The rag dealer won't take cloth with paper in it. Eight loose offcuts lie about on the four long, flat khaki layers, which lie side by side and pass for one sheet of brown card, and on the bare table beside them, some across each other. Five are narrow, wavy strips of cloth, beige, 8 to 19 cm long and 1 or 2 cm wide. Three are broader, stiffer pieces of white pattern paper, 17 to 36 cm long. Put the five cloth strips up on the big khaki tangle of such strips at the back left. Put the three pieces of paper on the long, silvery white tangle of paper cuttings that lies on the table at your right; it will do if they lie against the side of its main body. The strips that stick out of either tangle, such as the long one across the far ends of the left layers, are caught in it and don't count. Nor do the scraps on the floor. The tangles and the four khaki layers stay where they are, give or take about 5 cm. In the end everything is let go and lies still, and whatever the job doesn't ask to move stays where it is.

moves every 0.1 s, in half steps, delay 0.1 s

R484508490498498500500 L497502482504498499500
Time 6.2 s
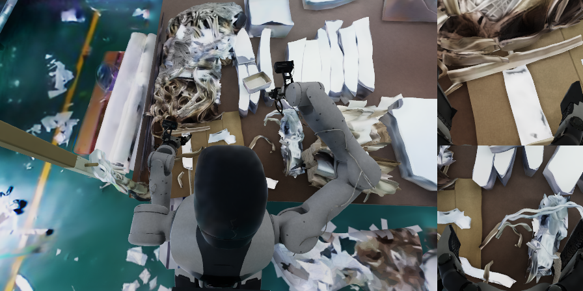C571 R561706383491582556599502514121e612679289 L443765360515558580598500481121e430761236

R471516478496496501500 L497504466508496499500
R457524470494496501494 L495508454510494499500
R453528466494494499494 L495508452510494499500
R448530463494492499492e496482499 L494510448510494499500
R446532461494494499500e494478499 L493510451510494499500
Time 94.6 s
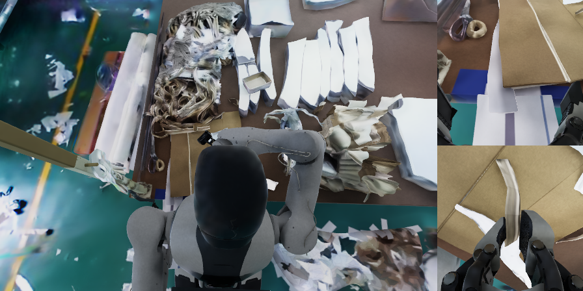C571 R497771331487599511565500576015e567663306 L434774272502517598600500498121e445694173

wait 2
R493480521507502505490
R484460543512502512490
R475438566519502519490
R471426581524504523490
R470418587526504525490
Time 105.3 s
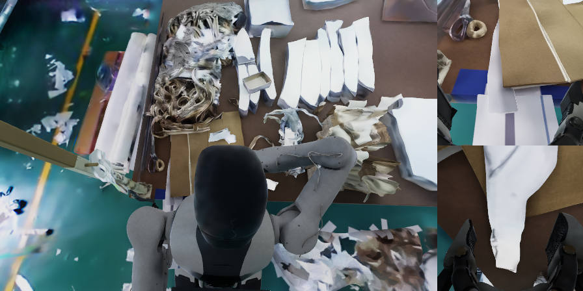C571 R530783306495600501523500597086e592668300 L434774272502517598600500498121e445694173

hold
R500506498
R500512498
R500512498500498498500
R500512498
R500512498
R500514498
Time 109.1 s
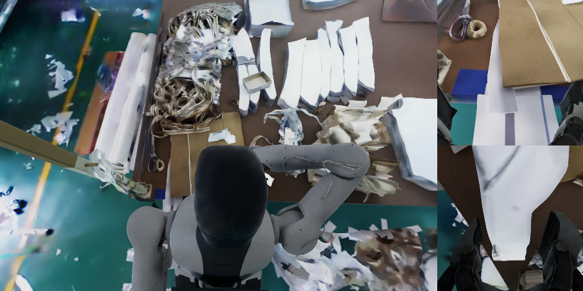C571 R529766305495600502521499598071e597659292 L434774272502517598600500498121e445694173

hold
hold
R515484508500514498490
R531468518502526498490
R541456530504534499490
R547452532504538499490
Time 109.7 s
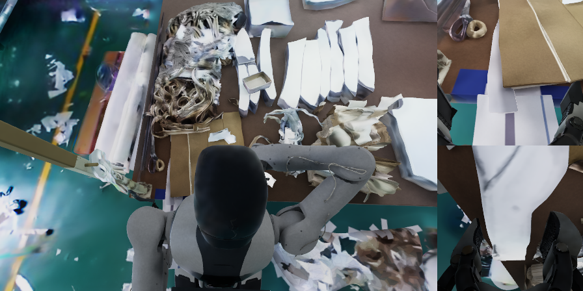C571 R533762307497600502533499594071e600658289 L434774272502517598600500498121e445694173

R547448534504540499490
R545448534504538497490
R546454536504538497490
R548458535504536499490
R550464535504536499490
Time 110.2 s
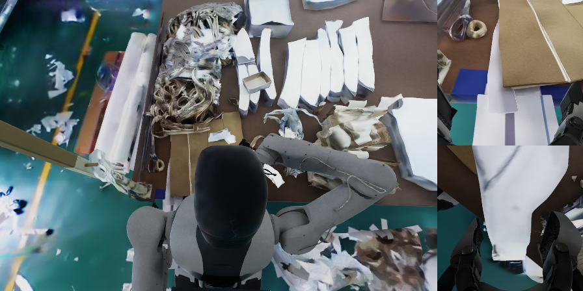C571 R545750314500600504562496579071e608656278 L434774272502517598600500498121e445694173

R552468537504538499490
R556474536502538498490
R558480538502536498490
R558488538502536498490
R558492538504536499490
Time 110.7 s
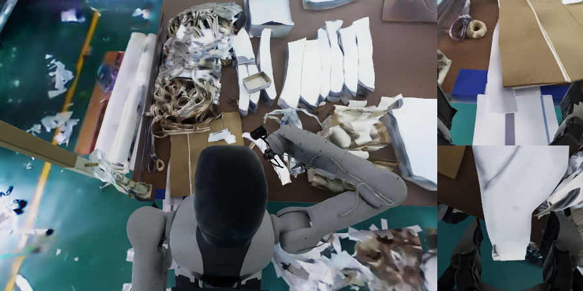C571 R559744323504600506583494555071e613656271 L434774272502517598600500498121e445694173

R560496538504536499490
R562500537502536498490
R560502538502536498490e497494496
R560502538502536498490e496492499
R562498537501536496490
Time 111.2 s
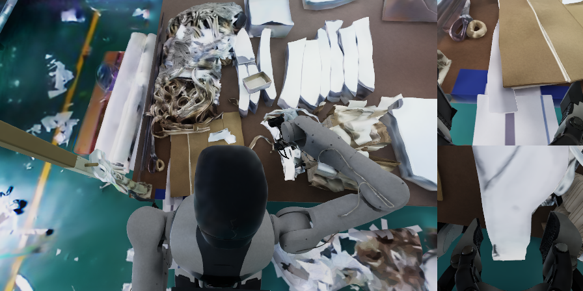C571 R573743332506600506596492526071e616658269 L434774272502517598600500498121e445694173

R562498537501538496490
R560510536501536496490
R560518534502536498490
R546538526502524498490
R535554519500512498490
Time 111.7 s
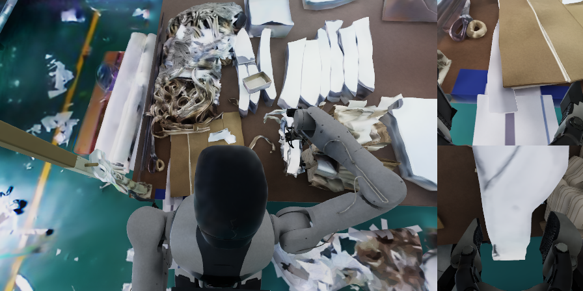C571 R587744340510599505599490497071e615658271 L434774272502517598600500498121e445694173

R519568505
R510570501
R504546497
R502540498
R502540502
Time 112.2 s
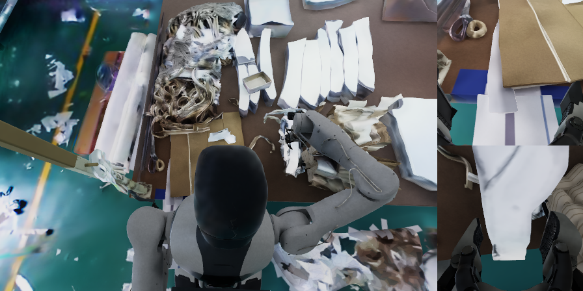C571 R591758343511599505599490492071e616664275 L434774272502517598600500498121e445694173

R504542497
R502530498
R502524498
R502522500
R502520500
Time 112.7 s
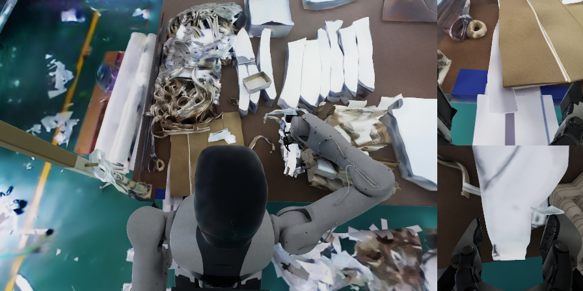C571 R591766343511599505599489492071e616667278 L434774272502517598600500498121e445694173

R502518500
R502516500
R502516500
R502514500
R502512500
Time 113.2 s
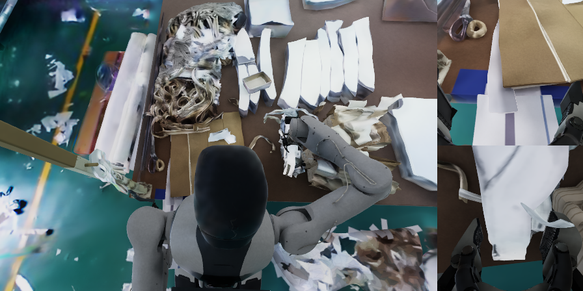C571 R591769343511599504599489492071e616669279 L434774272502517598600500498121e445694173

R502508500500500500518
R502504502500500500518
R502502502500500500516
hold
hold
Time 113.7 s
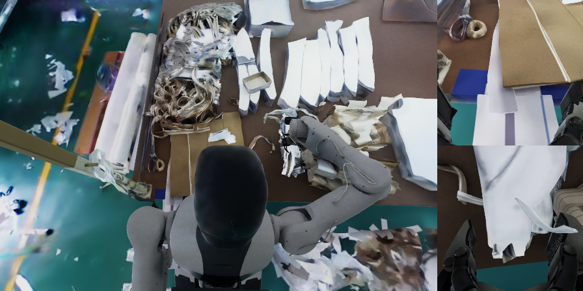C571 R591770343511599504599490492088e616669279 L434774272502517598600500498121e445694173

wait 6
R494472499
R485444496
R470422500
R460416504
R449432509508496499500
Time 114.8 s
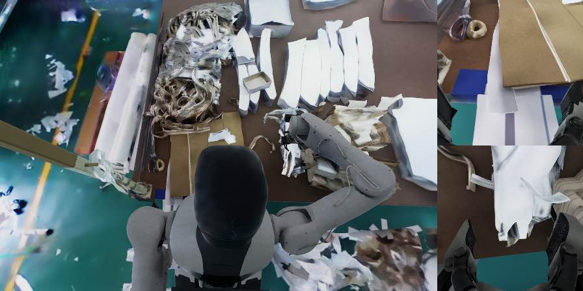C571 R587760342511599503599490492088e615665277 L434774272502517598600500498121e445694173

R441452513512492498500
R433476512512488498496
R429490514512488498500
R429500512512486498494
R429504512512486496500
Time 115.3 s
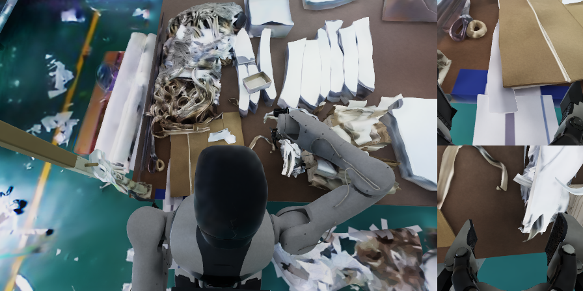C571 R572752346511598515599489498084e611660280 L434774272502517598600500498121e445694173

R429504510512488496495
R427506511512486498500
R427506513512486498495e458486530
R429506510510488497500e452482531
R433504512511488494495
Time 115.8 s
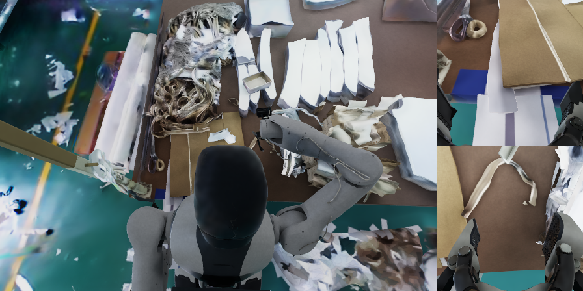C571 R554752350511595528599487507077e603659287 L434774272502517598600500498121e445694173

R429504514512486496500
R429506514512486498495
R430508518512488498500e444488528
R435510524512488498494e435486528
R440508531513486494500
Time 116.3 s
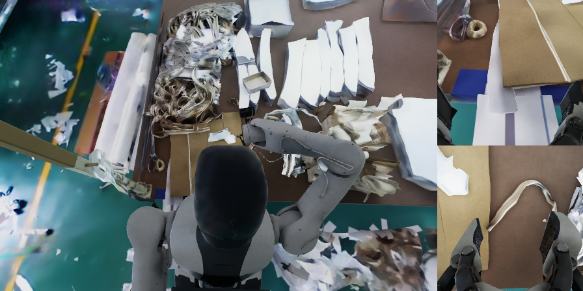C571 R537753355509591540597484516071e592659295 L434774272502517598600500498121e445694173

R443512537512488496495
R443514541512488496500
R450516548514488496495e436500521
R453518549514488498500e436498517
R465518554514488496495
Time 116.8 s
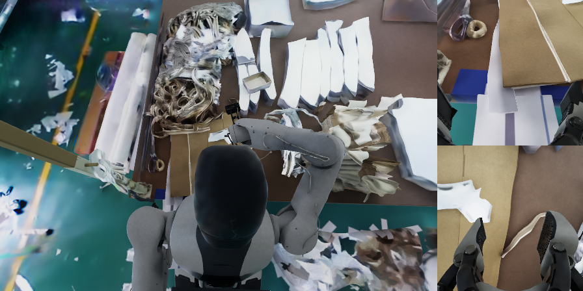C571 R523756366506586551595479524063e578660302 L434774272502517598600500498121e445694173

R468518557512488496500
R474522560512488496495
R479522562514490496500
R483524563512490496495e460524516
R481524563512488496500e460526516
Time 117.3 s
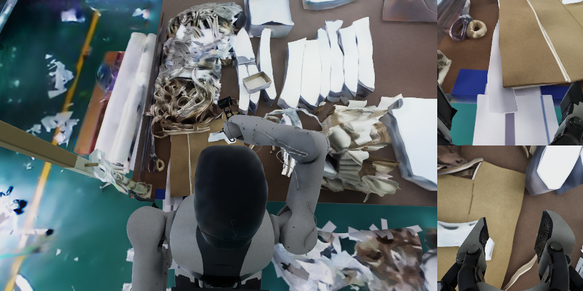C571 R516760382502579562591473531057e568665306 L434774272502517598600500498121e445694173

R485522565514488496495
R483524563514490496500
R485524563512490496495
R481524561512488498500
R487526563514490498494
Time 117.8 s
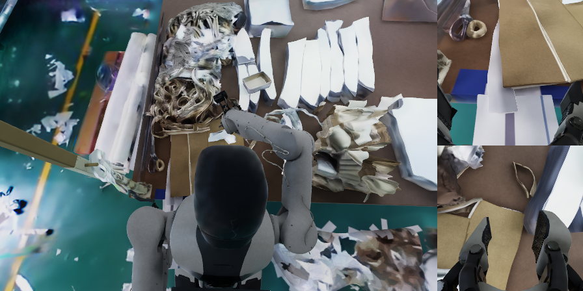C571 R511765398497571570587467537050e559673310 L434774272502517598600500498121e445694173

R489530560514490496500
R490538556508492497500
R493538550
R499528533
R500524524
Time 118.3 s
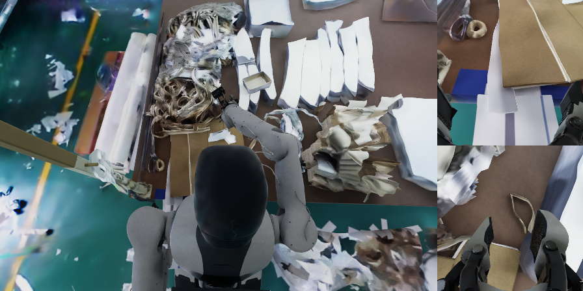C571 R509772413493566575584463540045e553686312 L434774272502517598600500498121e445694173

R499524522
R501524520
R500516512
R499514510
R499512510
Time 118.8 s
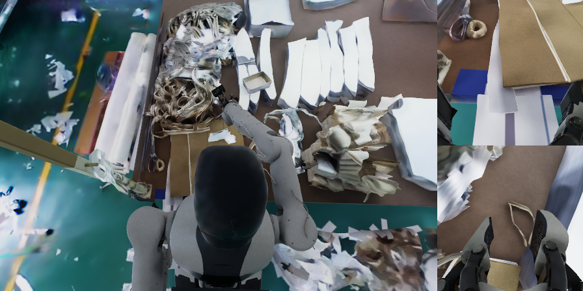C571 R509777417493566575584463540045e549694312 L434774272502517598600500498121e445694173

R499512510
R499512508e500526498
R499512508e500526498
R503514506
R503508508
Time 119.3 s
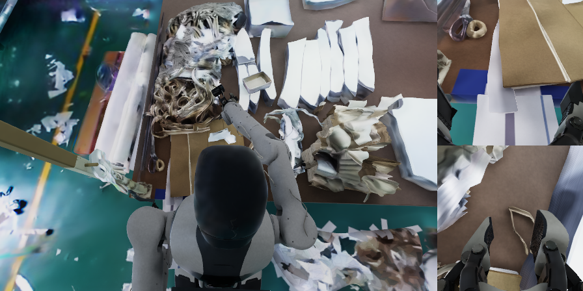C571 R509779420493566575584463540045e548700312 L434774272502517598600500498121e445694173

R498504502
hold
hold
hold
R502506500
R504510499
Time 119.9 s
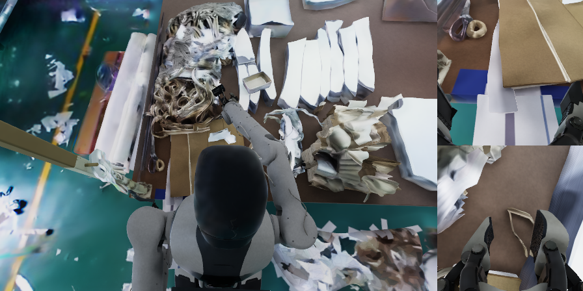C571 R509780421493566575584463540045e547702312 L434774272502517598600500498121e445694173

R504512499
R502512500
R504512499
R502512500
R502512500
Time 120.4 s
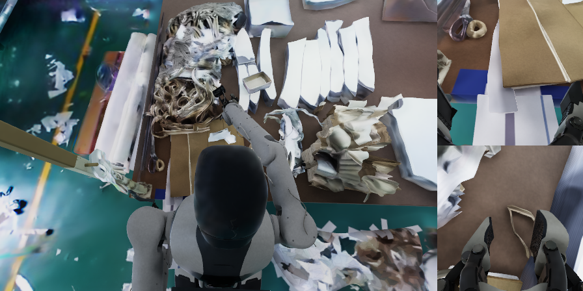C571 R510783421493566575584463540045e547704311 L434774272502517598600500498121e445694173

R502512500
R500510498
R500510500
R500512500
R500500500
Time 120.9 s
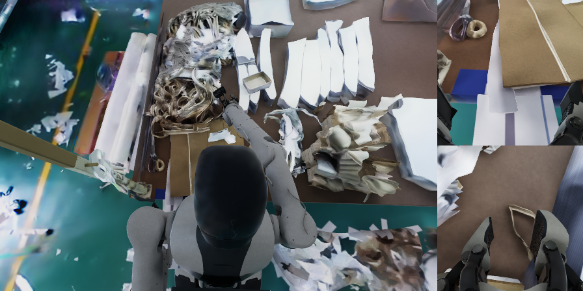C571 R510785421493565575584463540045e546707311 L434774272502517598600500498121e445694173

R500500500
R503498504
hold
hold
hold
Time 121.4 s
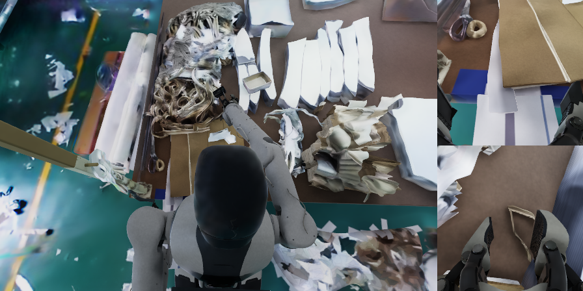C571 R510785421493565575584463540045e546707311 L434774272502517598600500498121e445694173

hold
R499504496500506500500
R499506496500512500500
R497510496500508500500
R495512497
R500508500
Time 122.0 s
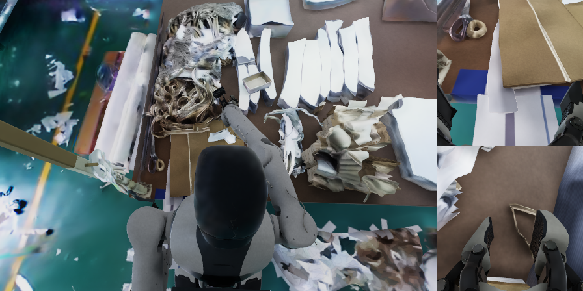C571 R510787421497566575586463536045e544709310 L434774272502517598600500498121e445694173

R500506502
R498504502
R498504500
R498504500
R500504500
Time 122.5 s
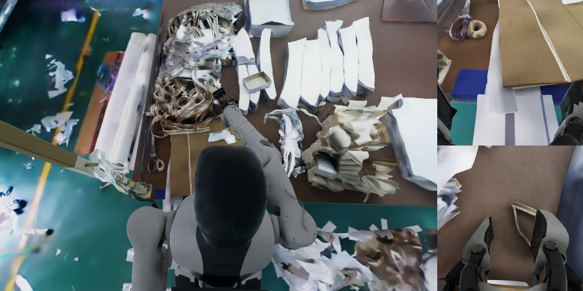C571 R510788421497565576586463536045e543712309 L434774272502517598600500498121e445694173

R500504500
R500506498
R500500500
hold
hold
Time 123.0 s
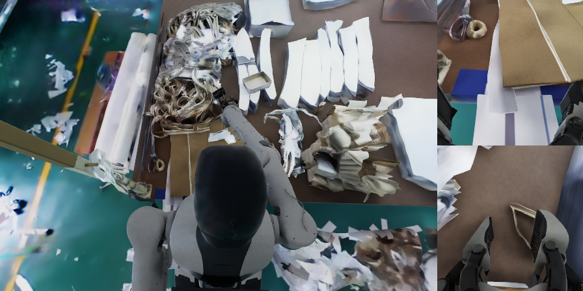C571 R510788421497565576586463535045e542712309 L434774272502517598600500498121e445694173

hold
R500502500500500500492
R500502500498500500492
R500502500500500500486
R500502500500500500490
R500504500500500500486
R502504502500500500491
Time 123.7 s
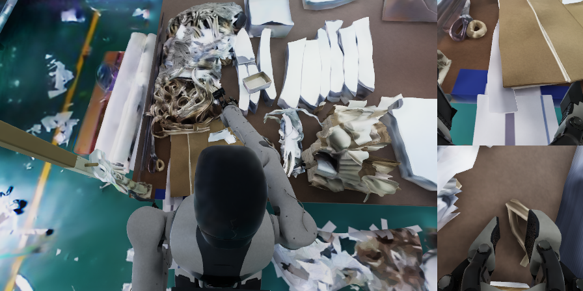C571 R510789421497566576586463536028e542713308 L434774272502517598600500498121e445694173

R498506498500500500475
R498506498498500500479
R495508495498500500490
R497510494
R497508494
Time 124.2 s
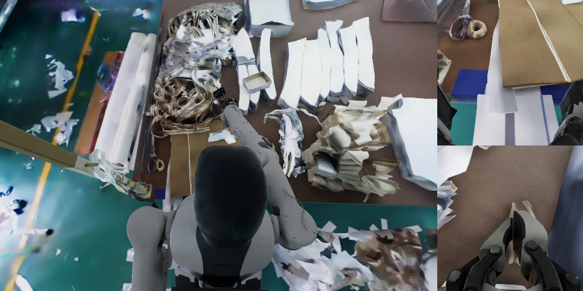C571 R511788422498565576586462535000e541714308 L434774272502517598600500498121e445694173

R497508494
R497508494
R497508496
R497506496
R497508494
R497508494
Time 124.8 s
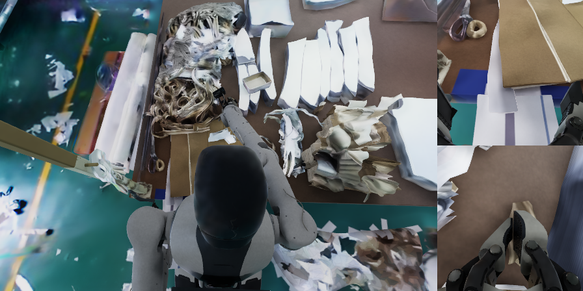C571 R511788422497565576586462535000e541715308 L434774272502517598600500498121e445694173

R497506494
R499506496
R499508496
R499508496
R499508496
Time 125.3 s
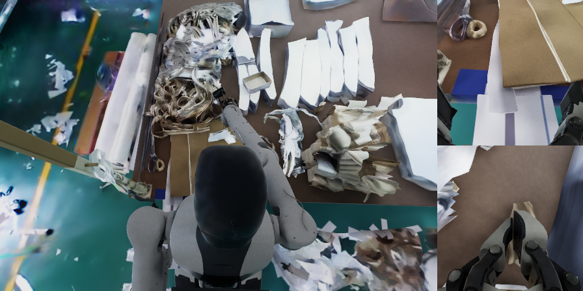C571 R510788422497565576586462535000e541714308 L434774272502517598600500498121e445694173

R499506496
R499506496
R499506494
R499508492496498501500
R499508490
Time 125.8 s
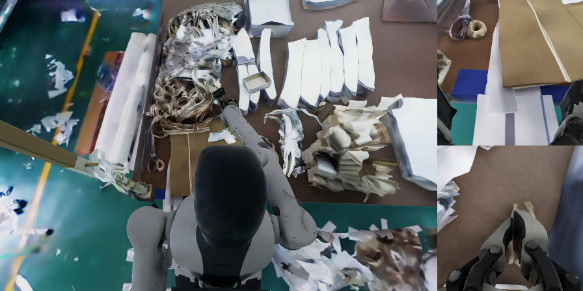C571 R510788422497565576586462535000e541714308 L434774272502517598600500498121e445694173

R500508486
R499508482
R499508480
R499508480
R499508480
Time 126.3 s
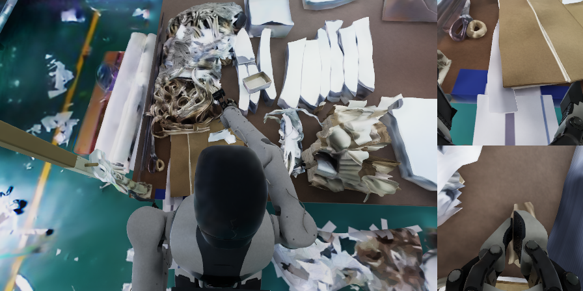C571 R510788419497565576585462536000e545709310 L434774272502517598600500498121e445694173

R499510480
R499510480
R499510482
R498502486496500503520
R498496488496500503520
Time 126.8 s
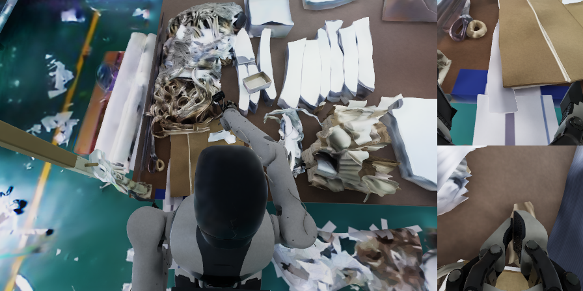C571 R510788416496565576585463536003e548704311 L434774272502517598600500498121e445694173

R501482494498502500531
R507466503500502500519
R503450508502500502511e523470507
R505444507e527466506
R505462505
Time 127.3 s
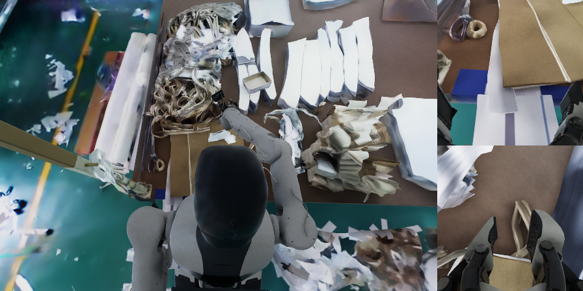C571 R509783414496567574585464538036e551699312 L434774272502517598600500498121e445694173

R505482505
R503496504
R503494506
R503494506
hold
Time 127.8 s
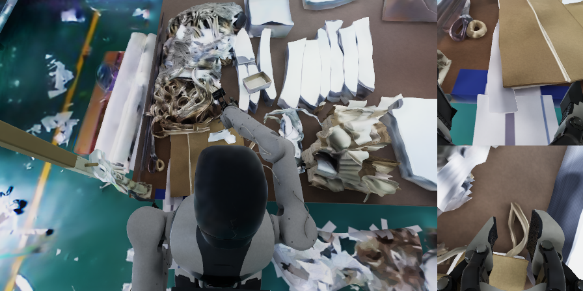C571 R509780414496566575586464537036e552697313 L434774272502517598600500498121e445694173

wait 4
R500504502496504501500
R503510504494506503500
R498514502495504505500
R498518500495504505500
R498516500495506505500
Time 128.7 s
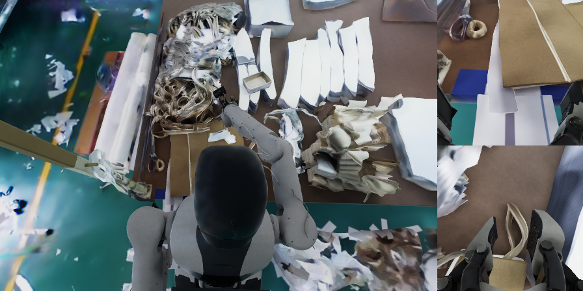C571 R511781416497568573587466535036e551699313 L434774272502517598600500498121e445694173

R496516501495504505500
R496516501495504505496
R498516500496504503500
R496514499
R495516497
